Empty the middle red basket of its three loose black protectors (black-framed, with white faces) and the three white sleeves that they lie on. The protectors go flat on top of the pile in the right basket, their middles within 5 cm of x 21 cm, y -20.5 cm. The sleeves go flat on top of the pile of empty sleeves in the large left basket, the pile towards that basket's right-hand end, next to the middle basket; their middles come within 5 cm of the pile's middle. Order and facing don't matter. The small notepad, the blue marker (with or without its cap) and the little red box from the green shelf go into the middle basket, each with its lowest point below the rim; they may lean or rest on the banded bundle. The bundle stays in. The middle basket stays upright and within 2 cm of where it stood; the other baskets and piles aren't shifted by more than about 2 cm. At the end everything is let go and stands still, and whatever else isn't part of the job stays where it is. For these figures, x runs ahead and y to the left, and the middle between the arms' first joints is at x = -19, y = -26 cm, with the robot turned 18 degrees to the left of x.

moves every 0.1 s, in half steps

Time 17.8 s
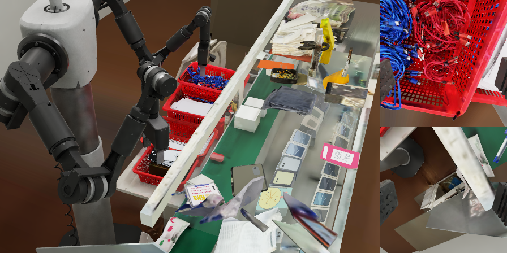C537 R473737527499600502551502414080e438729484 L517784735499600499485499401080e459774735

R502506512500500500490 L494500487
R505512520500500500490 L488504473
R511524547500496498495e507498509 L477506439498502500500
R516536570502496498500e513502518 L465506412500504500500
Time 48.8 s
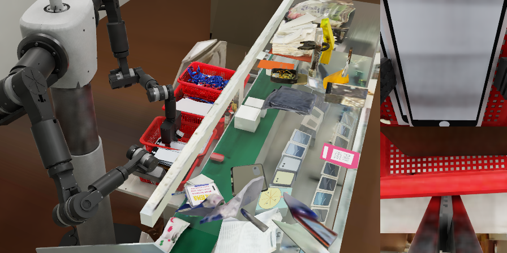C537 R466830595519588543591500459000e413758487 L481838660501600500465500406078e436788730

L500504500
L500504500
L500506500
L500506500
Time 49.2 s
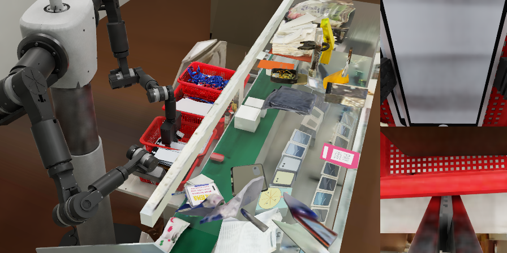C537 R466830595519588543591500459000e413758487 L481839660501600500465500406078e436788730

L500506500
L500504500
L500500500
hold
L500498500
L500496502
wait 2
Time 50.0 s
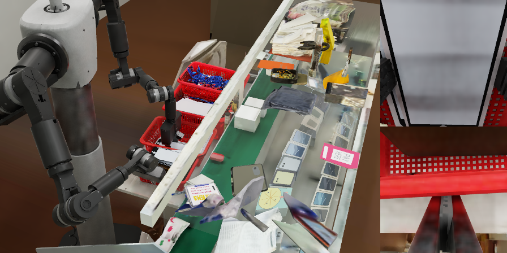C537 R466830595519588543591500459000e413758487 L481839660501600500465500406078e436788730

L500500500500500500495
L500500500500500500495
L500502500500500500494
L500500500500500500494
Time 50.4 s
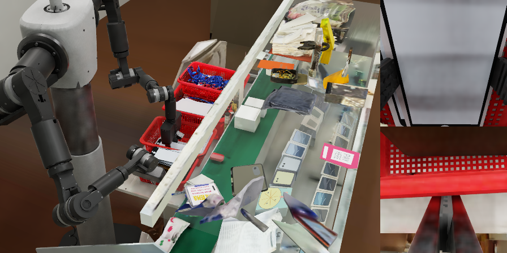C537 R466830595519588543591500459000e413758487 L481839660501600500465500406072e436788730

L500500500500500500494
L500500500500500500494
L500500500500500500495
L500500500500500500495
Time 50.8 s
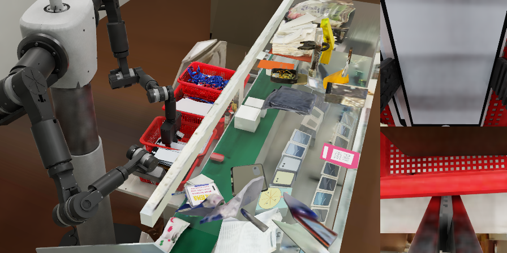C537 R466830595519588543591500459000e413758487 L481839660501600500465500406071e436788730

L500500500500500500507
hold
hold
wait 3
L500488500
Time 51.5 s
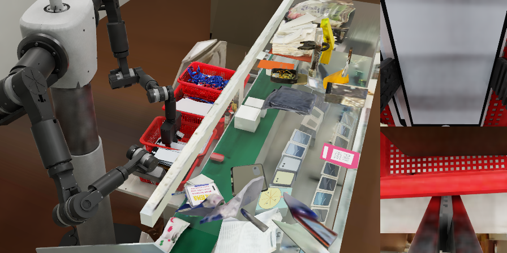C537 R466830595519588543591500459000e413758487 L481839660501600500465500406071e436788730

L500474500
L502444498
L502418498
L503398493
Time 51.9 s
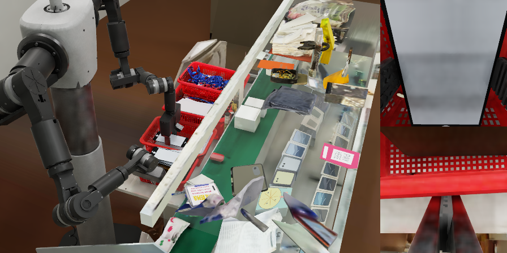C537 R466830595519588543591500459000e413758487 L480826661500600501464501407071e438786726

L503392492
L503406465
L504424443
L502452417
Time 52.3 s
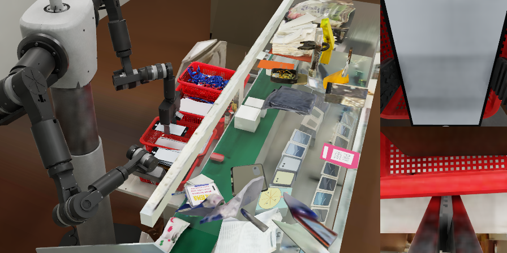C537 R466830595519588543591500459000e413758487 L480809653500600501465501406071e443780716

L502480399
L500494387e528450429
L499494377e552434438
L503500395502498498500
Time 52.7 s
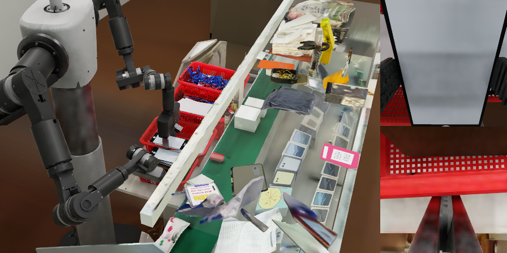C537 R466830595519588543591500459000e413758487 L479808632499600500465499406071e449771703

L504504413
L508518444
L512528474
L504530487
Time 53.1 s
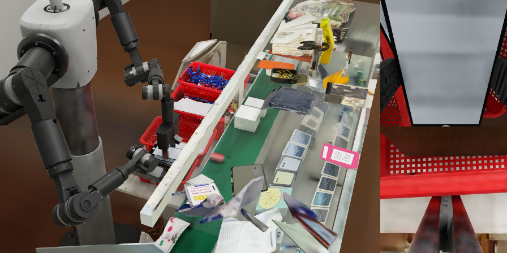C537 R466830595519588543591500459000e413758487 L480812617500600500465500406071e459760698

L502530498
L500516500500500502514
L500506502500500502510
hold
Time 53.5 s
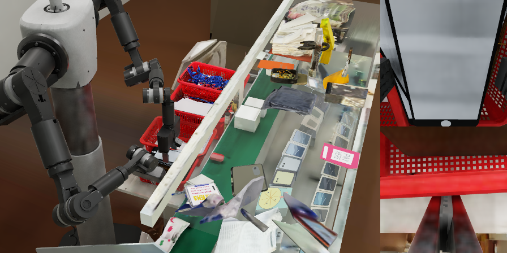C537 R466830595519588543591500459000e413758487 L480815617501600500465500406080e459760698

hold
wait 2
L500488500
L500476502
L505466521
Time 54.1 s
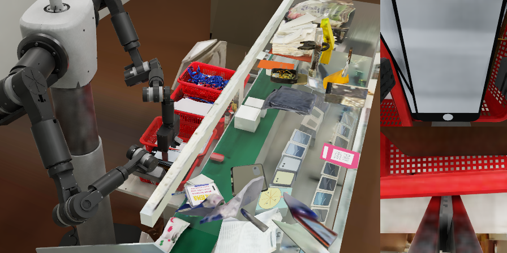C537 R466830595519588543591500459000e413758487 L480812619500600501465501406080e459761699

L510462541500498498500
L517480566500494498500e497534547
L520494586498494500500e490546560
L523504604498492502500
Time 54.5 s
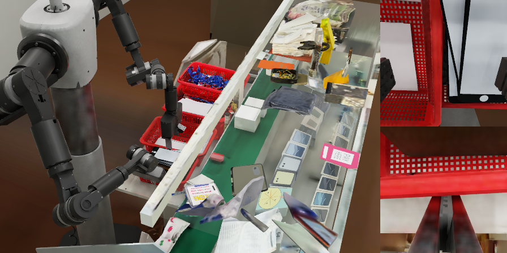C537 R466830595519588543591500459000e413758487 L484807633501600500468500405080e460766709

L531506617500492500500
L533508604
L535510590e491528562
L527508563e487522536
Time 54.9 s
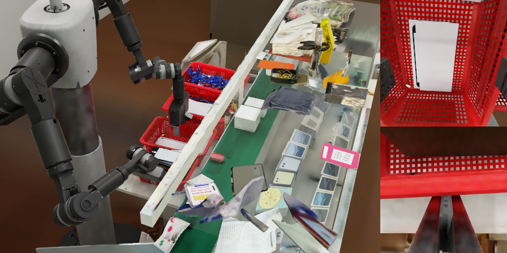C537 R466830595519588543591500459000e413758487 L490808652501600500470500405080e460772724

L513508536
L506504517
L501502506
hold
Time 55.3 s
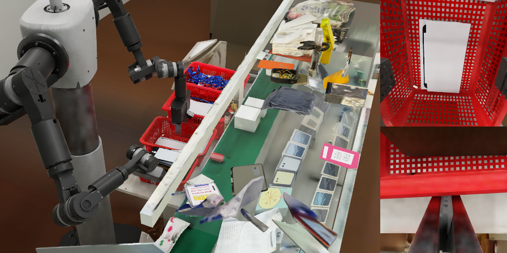C537 R466830595519588543591500459000e413758487 L492809657501600500471501404080e459774727

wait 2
L494512503500500500495
L489526508500500500495
L472558518500504502494
L461584524498506502494
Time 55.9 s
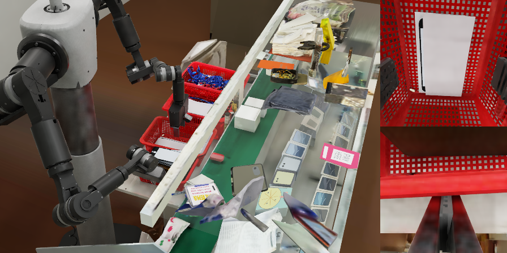C537 R466830595519588543591500459000e413758487 L488817659501600499470499405074e455777731

L454596531498506502494e424554535
L454598533500508502494e415554528
L464586517501504504494
L481566507500500502494
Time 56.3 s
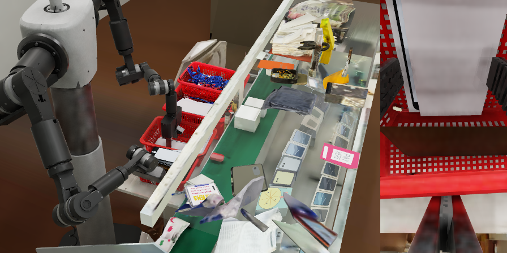C537 R466830595519588543591500459000e413758487 L481835662500600498465498406066e442786736

L495540507502500500494e467516495
L497522505502500502494e468514486
L493510491498498502494
L494502485498500500494
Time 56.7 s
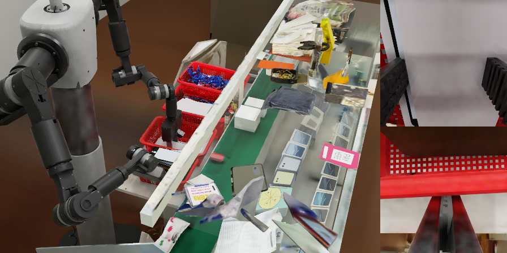C537 R466830595519588543591500459000e413758487 L481839663500600498465498406058e438788735

L491502477500500500494
L488500469500500500494e483502466
L487500465500500500494e481502462
L483502464500500502494
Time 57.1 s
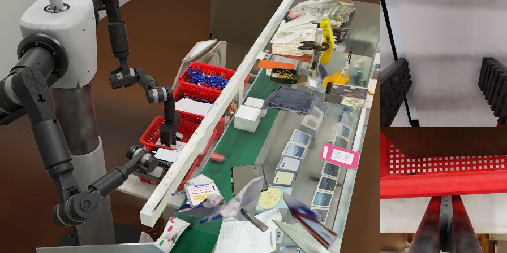C537 R466830595519588543591500459000e413758487 L479839657500600498466499406053e436788730

L488500473500500500494
L493500481500500500494
L497490490500500500494
L498480498498500500495
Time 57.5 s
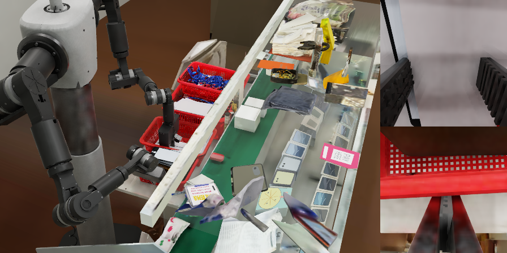C537 R466830595519588543591500459000e413758487 L478838655500600499466499406049e436787727

L504484512494494501495
L511490523490490501494
L507506521492494501494
L504518514496496501494
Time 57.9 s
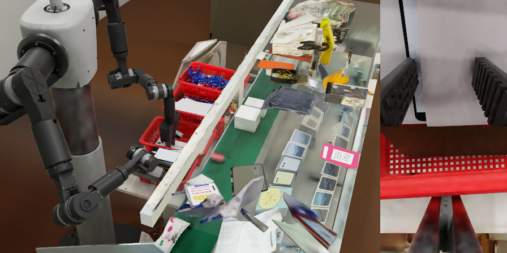C537 R466830595519588543591500459000e413758487 L479837656500600493470494405043e435788730

L499514506498498502494
L499504504500500502494
L500500502500500500495
hold
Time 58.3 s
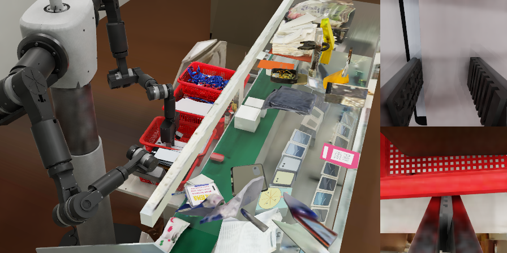C537 R466830595519588543591500459000e413758487 L479838657499600492470492405036e434789731

hold
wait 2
L503500506
L503500510
L503500508
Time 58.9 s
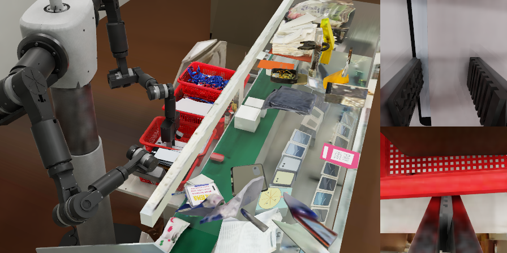C537 R466830595519588543591500459000e413758487 L480838658499600492470493405035e434789732

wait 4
L500502500
L500504500
hold
L500504500
L500504500
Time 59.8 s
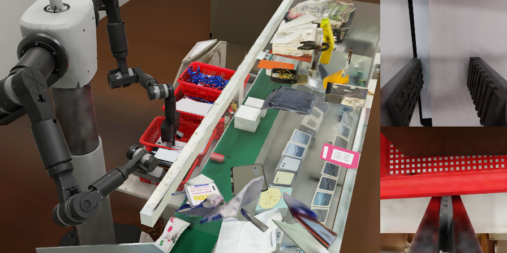C537 R466830595519588543591500459000e413758487 L480839658499600492470492405035e434789733

hold
L500504500
L500506500
L500500500
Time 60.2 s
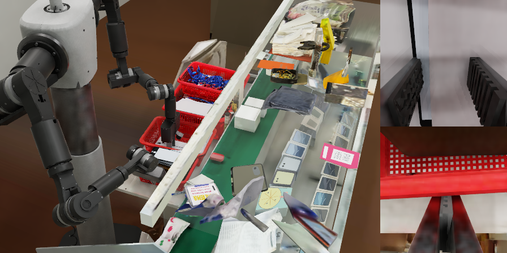C537 R466830595519588543591500459000e413758487 L480839658499600492470492405035e434789733

L500500500
L500500500
L500496500
L500496500
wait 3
L499500496
L497500492
L496500488
L496500488
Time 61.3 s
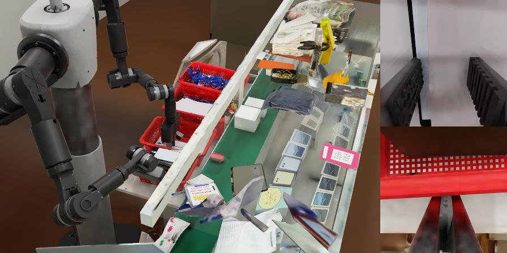C537 R466830595519588543591500459000e413758487 L480839658499600493471493405035e434789732

L496500488
L497500490
L497500494
hold
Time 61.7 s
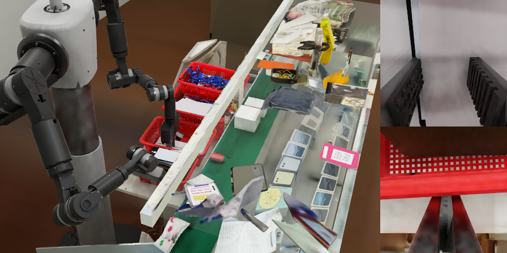C537 R466830595519588543591500459000e413758487 L479839657499600493471493405035e434789730

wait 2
L499498496500500502500
L499496496501498506500
L499492496503498510500
L501490496504498512500
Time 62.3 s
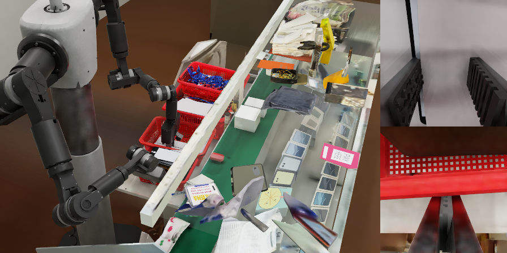C537 R466830595519588543591500459000e413758487 L479839657495600495472493404035e435788729

L501488494502500512500
L501488496502500514500
L501486494501506508500e536482499
L501486494500512502500e535486507
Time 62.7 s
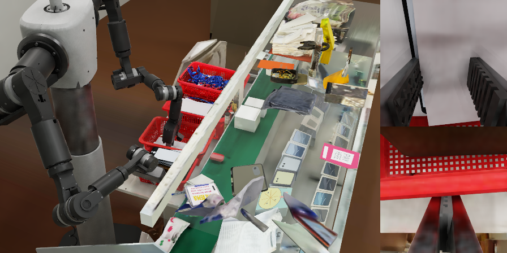C537 R466830595519588543591500459000e413758487 L478837656485599497470493405035e440785726

L500486500502516498500
L499484496499516494500
L499484494494512489500
L497482494492506485500
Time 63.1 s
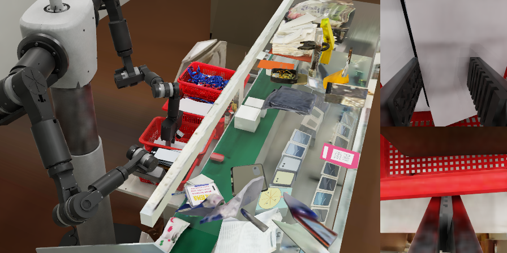C537 R466830595519588543591500459000e413758487 L479833655492600496461493408035e442785728

L495484495494502483500
L493486493494500483500
L493486491494494489500
L492488489497488496500e471510482
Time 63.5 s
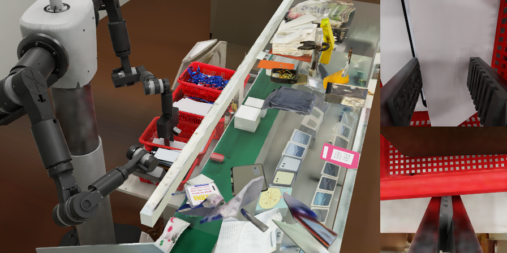C537 R466830595519588543591500459000e413758487 L478830654503600492462494408035e439787730

L496488486498490502500e476506471
L494488485497490505500
L496490486493494507500
L496492488489500510500
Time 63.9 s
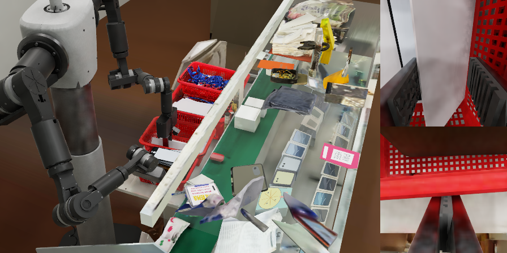C537 R466830595519588543591500459000e413758487 L476827651499599489467489406035e435787727

L496494488487502508500
L496494488485504508500
L495496491483504508495
L497498490483500506495
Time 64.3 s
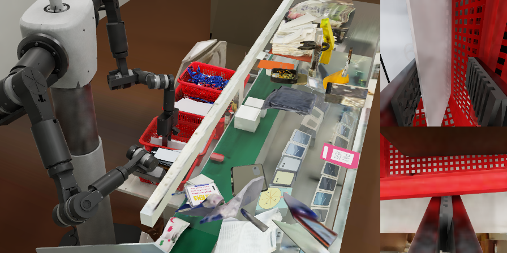C537 R466830595519588543591500459000e413758487 L475826647493597478466477409033e434788728

L497500496489498506488e506502525
L498500498493500505489e514500526
L503500504496500501487
L503498504498500500488
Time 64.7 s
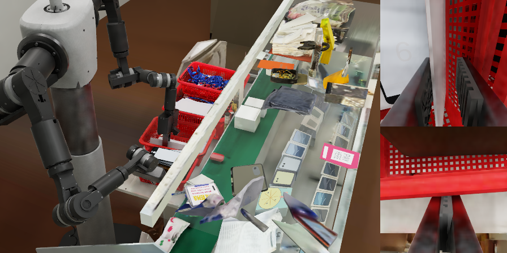C537 R466830595519588543591500459000e413758487 L475826647489595471467469411015e435788732

L500496502500500500490
L502494502500500500492
L500494500500500500495e514496510
L502494500e516496510
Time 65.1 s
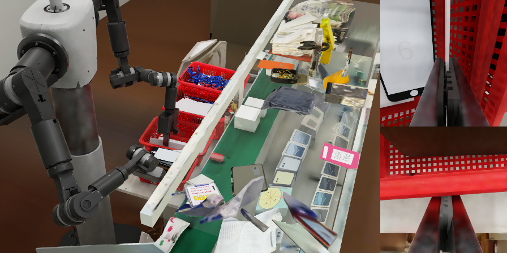C537 R466830595519588543591500459000e413758487 L475825647489595471468469411001e436788733

L503490504
L502484502
L500488500
L500494500
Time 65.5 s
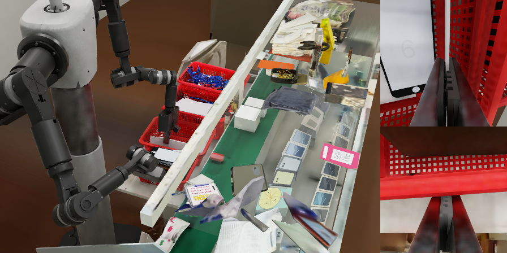C537 R466830595519588543591500459000e413758487 L475823648490595471468469411001e437788733

hold
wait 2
L502488502
L505476505
L508450513
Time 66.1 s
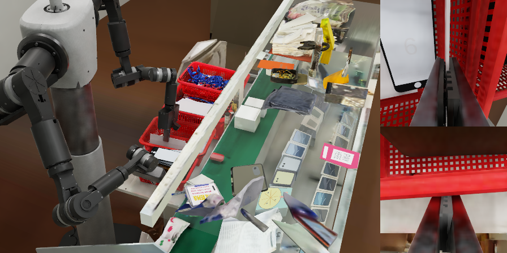C537 R466830595519588543591500459000e413758487 L475819649489595472467470411001e439787733

L511426519
L527414531
L536414541496502499500
L551420559e557472530
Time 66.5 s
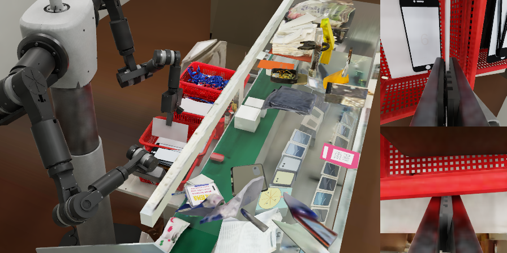C537 R466830595519588543591500459000e413758487 L480802656488595470466468411001e446783733

L565424574496502501500e562468542
L570430581496502501500
L572432583496500499500
L567454589496500499500
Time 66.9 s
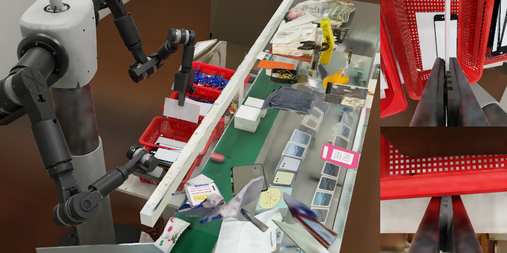C537 R466830595519588543591500459000e413758487 L493788673486594468465465413001e457777742

L566472596
L556494593
L547510588e501496548
L531526564e489506534
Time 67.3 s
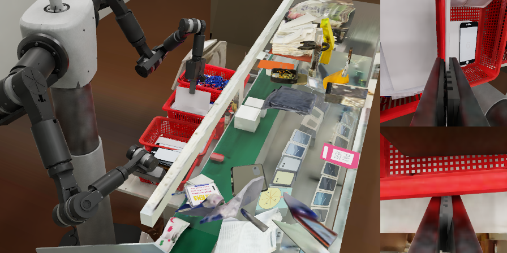C537 R466830595519588543591500459000e413758487 L504787691488593467464464414001e460774753

L520534540
L507534521
L501530508
L498520500500500500512
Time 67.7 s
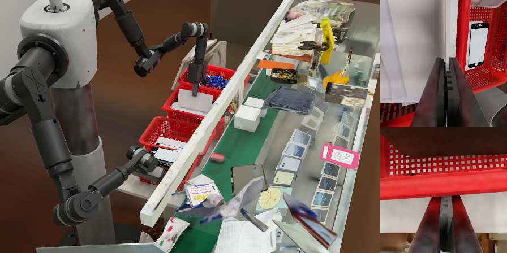C537 R466830595519588543591500459000e413758487 L506793695488593467465464413005e457776756

L495512497500502500512
L498512500500502500516
L501514504500500502512
L504526514e486510502
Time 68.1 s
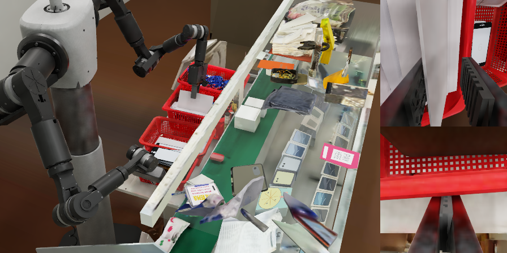C537 R466830595519588543591500459000e413758487 L506796695487593467464464414024e456777757

L509536523e481512509
L507540523
L507540523
L508532525
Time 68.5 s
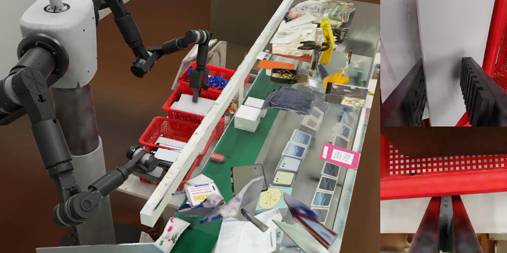C537 R466830595519588543591500459000e413758487 L508804700487593467464464414024e453778760

L508524525
L510512529
L511502533
L510484529
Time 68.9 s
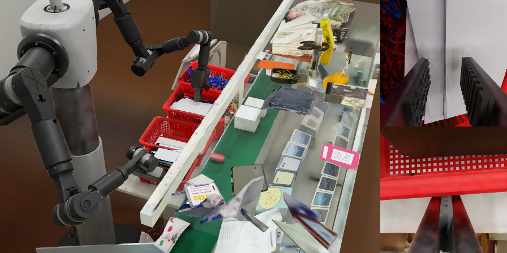C537 R466830595519588543591500459000e413758487 L510806706486593467465464414024e452778763

L509472523e508494499
L508482511e503498493
L502494502
L500498498
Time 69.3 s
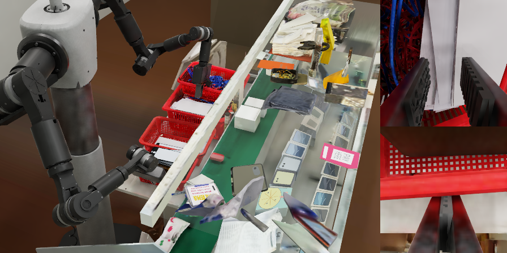C537 R466830595519588543591500459000e413758487 L511803708486593467465464413024e453777763

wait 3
L498486498
L497474494
L492466471506498497540
L485462452511496494540
